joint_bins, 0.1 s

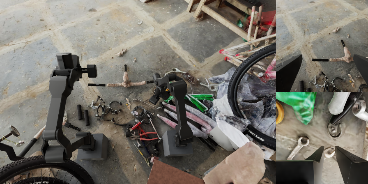R joints 12 140 74 -24 0 139, 369 -189 40, 0 0 -100, -80 60 0, 15. L joints 0 69 74 -44 -1 0, 350 269 486, 77 1 -63, 0 -100 -1, 86. Camera -132 -4 1119, 46 -3 -89, -5 -100 1

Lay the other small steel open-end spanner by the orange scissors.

128 133 130 131 128 127 0 128 128 128 128 128 128 255
